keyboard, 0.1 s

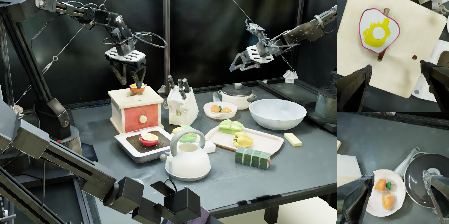R 245 415 1368, -67 57 48, 68 22 69, 60. L -121 419 1218, 22 95 21, 74 -2 -68, 60. Camera 580, 0 39 92, 100 0 0

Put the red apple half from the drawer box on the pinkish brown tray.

R> d1 w3 e1 L> a1 w3
